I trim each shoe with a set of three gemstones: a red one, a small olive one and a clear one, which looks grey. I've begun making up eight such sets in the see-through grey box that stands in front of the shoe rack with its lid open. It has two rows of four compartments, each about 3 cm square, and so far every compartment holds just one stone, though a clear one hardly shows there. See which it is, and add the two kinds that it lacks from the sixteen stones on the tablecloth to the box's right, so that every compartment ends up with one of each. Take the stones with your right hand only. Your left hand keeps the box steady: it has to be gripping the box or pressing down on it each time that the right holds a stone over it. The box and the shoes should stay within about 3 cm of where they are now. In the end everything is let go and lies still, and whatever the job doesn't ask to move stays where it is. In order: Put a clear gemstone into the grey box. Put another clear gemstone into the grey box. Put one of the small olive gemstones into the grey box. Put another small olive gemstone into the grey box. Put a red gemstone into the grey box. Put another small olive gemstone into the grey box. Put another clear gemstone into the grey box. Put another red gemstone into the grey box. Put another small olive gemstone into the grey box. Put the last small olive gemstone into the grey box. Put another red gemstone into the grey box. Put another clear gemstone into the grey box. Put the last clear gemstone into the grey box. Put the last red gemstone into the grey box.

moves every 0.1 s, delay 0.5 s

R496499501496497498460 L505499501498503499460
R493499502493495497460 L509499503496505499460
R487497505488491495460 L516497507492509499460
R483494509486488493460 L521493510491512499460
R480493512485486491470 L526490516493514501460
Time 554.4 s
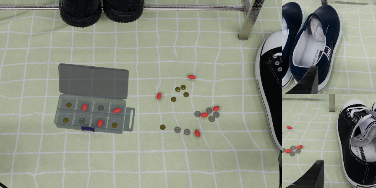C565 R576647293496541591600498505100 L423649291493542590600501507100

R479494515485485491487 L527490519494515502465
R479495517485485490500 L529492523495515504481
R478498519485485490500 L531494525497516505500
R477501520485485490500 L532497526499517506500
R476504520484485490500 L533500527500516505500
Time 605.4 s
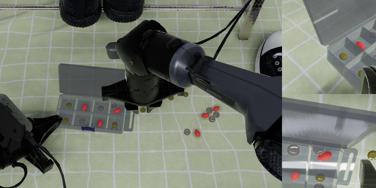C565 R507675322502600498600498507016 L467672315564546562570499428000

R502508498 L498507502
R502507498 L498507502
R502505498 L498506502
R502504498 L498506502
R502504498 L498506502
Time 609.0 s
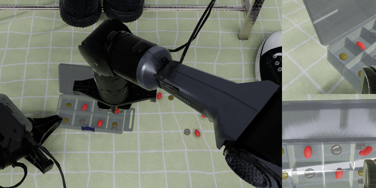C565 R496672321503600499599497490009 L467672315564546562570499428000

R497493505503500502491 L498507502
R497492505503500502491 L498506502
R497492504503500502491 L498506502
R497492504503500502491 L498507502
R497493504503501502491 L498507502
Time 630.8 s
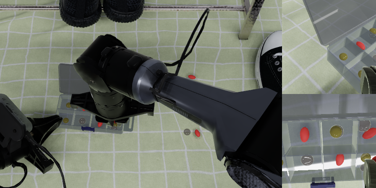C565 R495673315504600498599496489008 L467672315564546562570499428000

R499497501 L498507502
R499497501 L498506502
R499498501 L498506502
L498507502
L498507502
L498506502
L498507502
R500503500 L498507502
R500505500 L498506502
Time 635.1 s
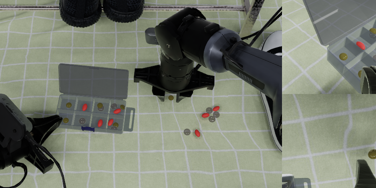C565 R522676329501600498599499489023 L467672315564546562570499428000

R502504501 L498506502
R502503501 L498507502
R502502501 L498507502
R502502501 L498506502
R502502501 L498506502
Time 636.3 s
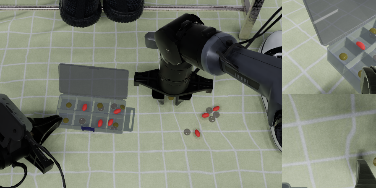C565 R522679329501600498599499490023 L467672315564546562570499428000

R502501500499500499491 L498506502
R502501499499500499491 L498507502
R501501499499500499491 L498507502
L498506502
R500489500 L498506502
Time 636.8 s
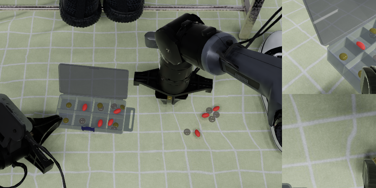C565 R521679329501600498599499490010 L467672315564546562570499428000

R500477500 L498507502
R492471496501500500491 L498507502
R481466494503500502491 L498506502
R468467490505500503491 L498507502
R458471486505500503491 L498507502
R458476486504500503491 L498506502
R458480485504500503491 L498506502
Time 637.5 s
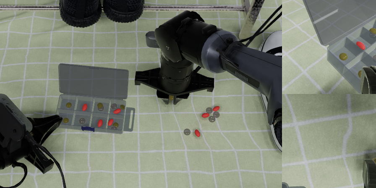C565 R523677329503600496599496490010 L467672315564546562570499428000

R457485484504500503491 L498507502
R459488484504501502491 L498507502
R459491484503501502491 L498506502
R461492485503500502491 L498506502
R466493486502500502491 L498507502
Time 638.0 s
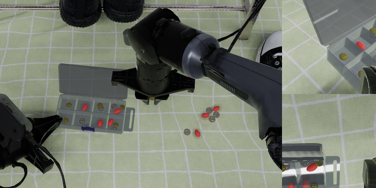C565 R509669324501600500600499490010 L467672315564546562570499428000

R471493488 L498507502
R476493490 L498506502
R480494492 L498506502
R483494493 L498507502
R487494494 L498507502
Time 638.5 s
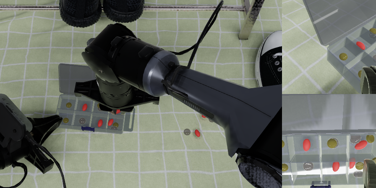C565 R494670319501600503600499490010 L467672315564546562570499428000

R490495496 L498506502
R493497497 L498506502
R494498498 L498507502
R493499498502500503491 L498507502
R494498498502500502491 L498506502
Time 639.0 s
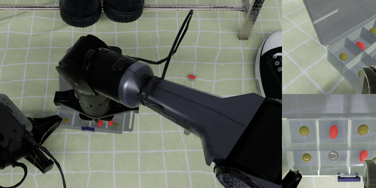C565 R488671316501600503599499490010 L467672315564546562570499428000

R494497498 L498506502
R495495497 L498507502
R495494497 L498507502
R495493497 L498506502
R495493497 L498506502
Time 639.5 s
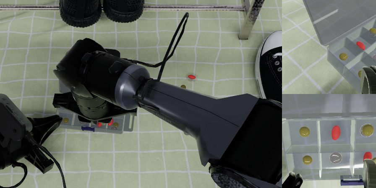C565 R487673316502600503599499489010 L467672315564546562570499428000

R496493498 L498507502
R497493499 L498507502
R498494500 L498506502
R499496500 L498507502
R499498500 L498507502
L498506502
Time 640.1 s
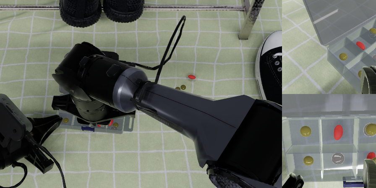C565 R486674315502600504599499490010 L467672315564546562570499428000

L498506502
L498507502
R500504500 L498507502
R500508500 L498507502
R500507500 L498506502
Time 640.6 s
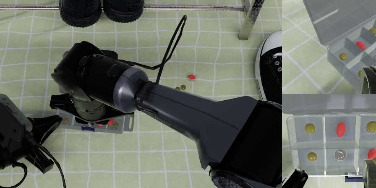C565 R486672315500600505599500490010 L467672315564546562570499428000

R501505500 L498506502
R501504500500500500514 L498507502
R501504500500500500506 L498507502
R501503500 L498506502
R500502500 L498507502
L498507502
L498506502
L498506502
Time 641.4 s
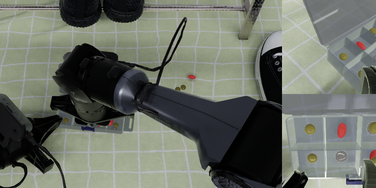C565 R486674315500600505599501490018 L467672315564546562570499428000

R501491500 L498507502
R501481499 L498507502
R507479500499492499500 L498506502
R512479501499484499500 L498506502
R522483500499477499511 L498507502
R532488498498475499511 L498507502
R537493498498475499506 L498506502
R536496498499475500500 L498507502
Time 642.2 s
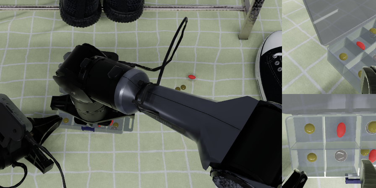C565 R486671315500600505600500491015 L467672315564546562570499428000

R535498498499474500500 L498507502
R535499498499474500500 L498506502
R535500499499474500500 L498506502
R535501499499475500500 L498507502
R535502498499475500500 L498506502
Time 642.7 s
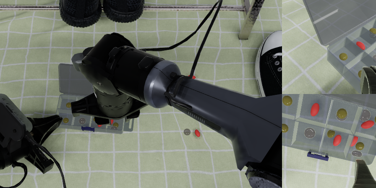C565 R499667314501600502597498524026 L467672315564546562570499428000

R534503498499474501500 L498507502
R534505498499474501500 L498507502
R533506499499475501500 L498506502
R521504500499483501500 L498507502
R515507500499483501500 L498507502
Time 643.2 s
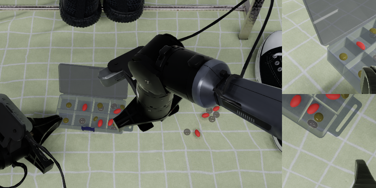C565 R515667313502600501583498556026 L467672315564546562570499428000

R512510499499481501500 L498506502
R508508499499484501500 L498507502
R504509500500491501500 L498507502
R500511501500497501500 L498507502
R499509501 L498506502
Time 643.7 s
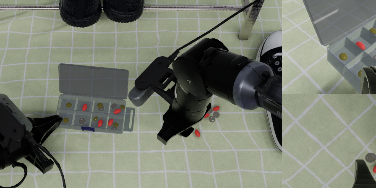C565 R527670312502600499562500578026 L467672315564546562570499428000

R500511500 L498506502
R500512499 L498507502
R500512499 L498507502
R500511500 L498506502
R500511500 L498506502
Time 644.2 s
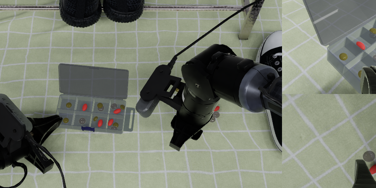C565 R529673312502600499551500586026 L467672315564546562570499428000

R500510499 L498507502
R501509499 L498506502
R501508499 L498507502
R500506499 L498507502
R501505499 L498506502
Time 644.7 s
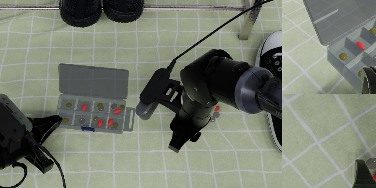C565 R529677312502600499551500586026 L467672315564546562570499428000

R501504499 L498506502
R501504499 L498507502
R500503499 L498507502
R500503499 L498506502
R500502499 L498507502
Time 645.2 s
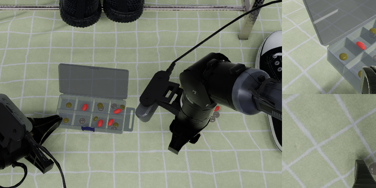C565 R529678312502600499551500586026 L467672315564546562570499428000

L498507502
L498506502
L498506502
R500501500500500500474 L498507502
R500501500500500500474 L498507502
R500501499500500500488 L498507502
R500501499500500500489 L498507502
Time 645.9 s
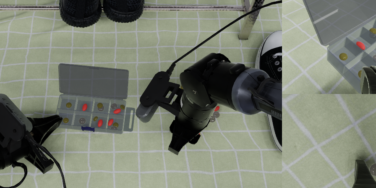C565 R529679312502600499551500586026 L467672315564546562570499428000

R500501499500500500489 L498506502
R501490500 L498506502
R501478500 L498507502
R495474499500508500490 L498507502
R489471501501516501490 L498506502
R477474503502523501490 L498507502
R468476503503525501490 L498507502
R462479504503526502490 L498506502
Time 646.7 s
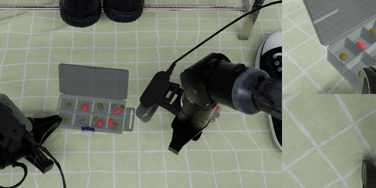C565 R529678311502600498551501586012 L467672315564546562570499428000

R462484504503526501490 L498506502
R463489504502526500490 L498507502
R462491503502526500490 L498507502
R462492503502525501490 L498506502
R462492504502525501490 L498506502
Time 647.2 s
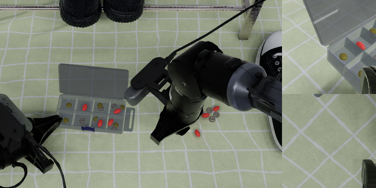C565 R520670312500600500573500569012 L467672315564546562570499428000

R462493504503526501490 L498507502
R463494504503526501490 L498507502
R475495503502518501490 L498506502
R478496503501515500490 L498506502
R479496502501514500490 L498507502
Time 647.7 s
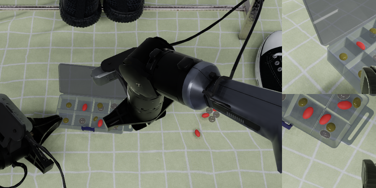C565 R504668313499600502592500539012 L467672315564546562570499428000

R479496503501515500490 L498507502
R484495502502511500490 L498506502
R487496501501514500490 L498506502
R489497502501516501490 L498507502
R491497502501516501490 L498507502
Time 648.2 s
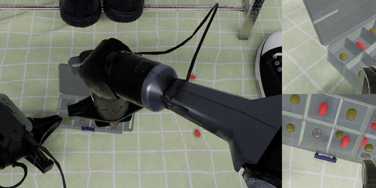C565 R492669314499600503599500513012 L467672315564546562570499428000

R495499502501510500490 L498506502
R497500501502505500490 L498506502
R498502501 L498507502
R498503502 L498507502
R499503501 L498506502
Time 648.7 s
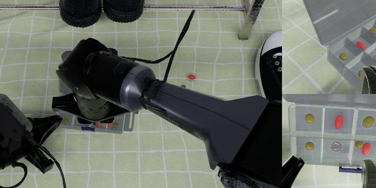C565 R486670315499600504600501493012 L467672315564546562570500428000

L498506502
L498507502
R500497501 L498507502
R500497501 L498506502
R500497501 L498506502
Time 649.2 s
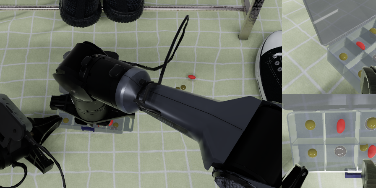C565 R486673314499600504599501489012 L467672315564546562570500428000

R500497501 L498506502
R500497501 L498507502
R500498500 L498507502
R500498500 L498506502
R500498500 L498506502
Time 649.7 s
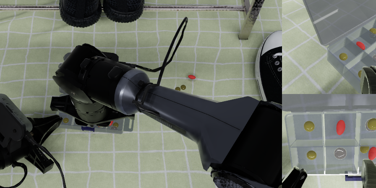C565 R486673315500600505599501489012 L467672315564546562570500428000

L498507502
L498507502
L498507502
L498506502
L498507502
L498507502
L498507502
R500503500 L498507502
R500505500 L498506502
R500505500 L498506502
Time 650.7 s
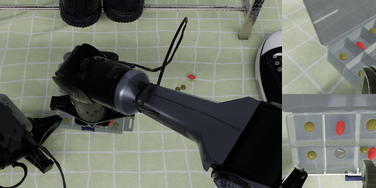C565 R486672315500600505599501489012 L467672315564546562570500428000

R499504500 L498507502
R499503500500500500514 L498507502
R499503501500500500506 L498506502
R499503501 L498506502
R499503501 L498507502
R499503500 L498507502
R499502500 L498506502
R500502500 L498506502
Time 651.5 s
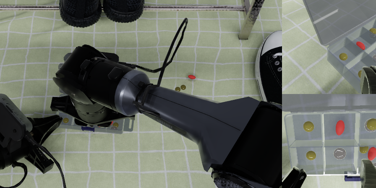C565 R486673315500600505599501489020 L467672315564546562570500428000

R500493500 L498507502
R500483500 L498507502
R510479500499496499500 L498507502
R520478500498493499500 L498507502
R532480498498491499504 L498507502
